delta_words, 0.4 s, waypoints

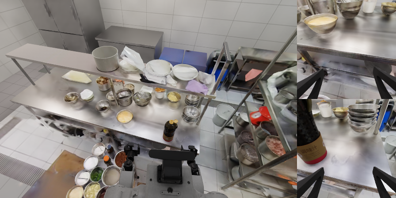R 342 1133 489, 5 32 95, 100 3 -6, 89. L -128 1155 514, 7 36 93, 100 -1 -8, 89. Camera 1251, 0 73 68, 100 -1 0

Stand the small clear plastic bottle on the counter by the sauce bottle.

L left 22 up 3 near 26 tipaway 1 ccw 4 tipleft 1
